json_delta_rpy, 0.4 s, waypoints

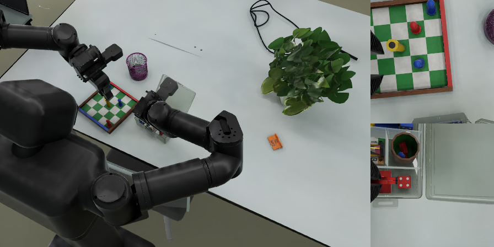R 414 -125 93, 34 -5 -94, -18 -98 -1, 4. L 406 131 125, 9 -5 -99, -33 -95 2, 25. Camera -166 -492 1236, 46 23 -86, 44 -90 0

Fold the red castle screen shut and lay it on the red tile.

{"right": {"position": {"x": -1.1, "y": -1.0, "z": -18.5}, "rotation": {"roll": -0.1, "pitch": 0.2, "yaw": -0.1}, "grip": 0.00}, "left": {"position": {"x": 0.1, "y": 0.0, "z": 0.0}}}
